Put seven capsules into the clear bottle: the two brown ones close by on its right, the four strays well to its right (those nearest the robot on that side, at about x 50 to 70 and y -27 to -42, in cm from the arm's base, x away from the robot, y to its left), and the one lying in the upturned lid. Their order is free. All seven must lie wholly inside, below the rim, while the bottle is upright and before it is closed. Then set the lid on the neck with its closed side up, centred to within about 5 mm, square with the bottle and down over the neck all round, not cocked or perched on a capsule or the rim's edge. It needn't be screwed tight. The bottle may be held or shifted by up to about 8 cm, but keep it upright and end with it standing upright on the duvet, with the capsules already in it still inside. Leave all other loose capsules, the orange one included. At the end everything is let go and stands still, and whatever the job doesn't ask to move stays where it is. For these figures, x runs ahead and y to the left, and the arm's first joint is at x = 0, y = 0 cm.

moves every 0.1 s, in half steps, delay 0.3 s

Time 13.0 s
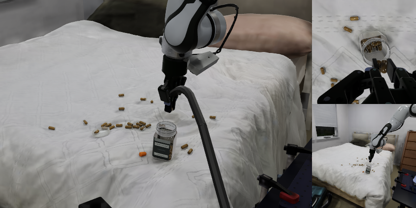C522 R514624542491599506450501413020e588484481

R496504505
R496504505
R496504505
R496504505
R496504505
R496504505
R496504505
R496502505
R497502503
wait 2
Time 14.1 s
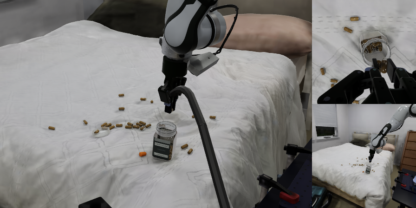C522 R514625543491599506450501413020e587484482

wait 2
R500520500
R498542499
R496560501
R494572500501500503490
R492570499
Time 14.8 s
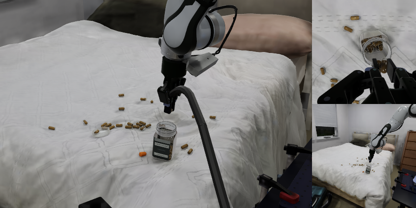C522 R514626543491599506450501413020e586485482

R489564501
R489556503
R488550504
R490532505499496502514
R491518503499496502507
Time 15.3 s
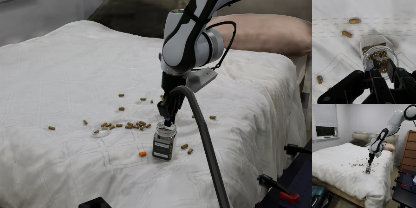C522 R514637543492599508449503414019e580490485

R491506501499496504507
R494500500
R496500499
hold
hold
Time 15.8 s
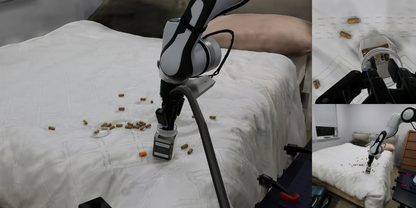C522 R513642544492599508449503414026e577494487

hold
hold
hold
R503478497498500499490
R506458496501500498490
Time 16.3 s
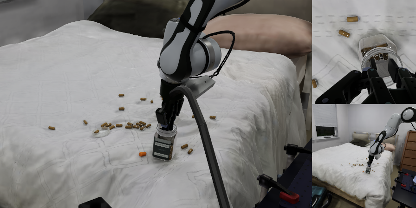C522 R512642544490599507450501414026e577494487

R508436494499500497492
R511418491
R532420511497496495508
R552428532498490493508
R570440549497486491507
